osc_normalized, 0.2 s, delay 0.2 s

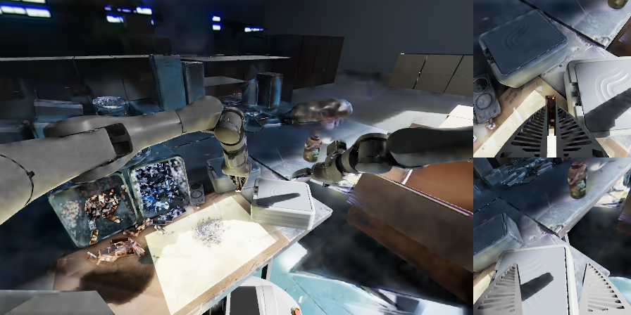R 384 -268 170, 66 10 -74, -14 -96 -25, 119. L 391 11 147, 39 -9 -92, -24 -97 -1, 11. Base. Camera -236 24 636, 87 0 -50, 0 -100 0

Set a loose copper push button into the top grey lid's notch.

[-0.001, -0.001, -0.003, 0.003, 0.000, -0.002, -0.98, 0.026, -0.102, -0.060, 0.005, 0.003, 0.022, 0.85, 0.000, 0.000, 0.000]
